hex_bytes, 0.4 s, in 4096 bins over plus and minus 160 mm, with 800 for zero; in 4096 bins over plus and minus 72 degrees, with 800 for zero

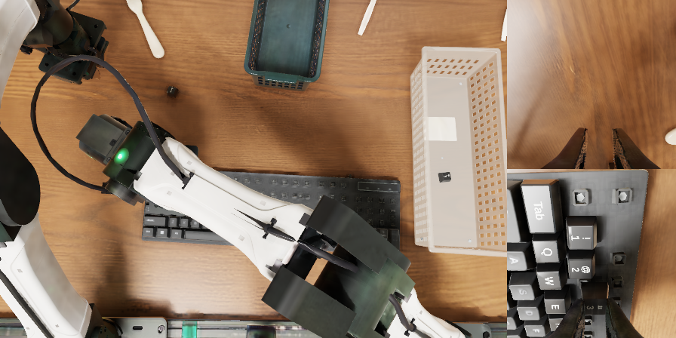R -126 674 117, 2 100 7, 7 -8 99, 14. L -281 645 311, 0 100 3, 34 -3 94, 19. Camera 719, -2 98 21, 100 2 0

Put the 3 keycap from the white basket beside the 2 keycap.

8027D680B800800800E8E800800800800800800CF1
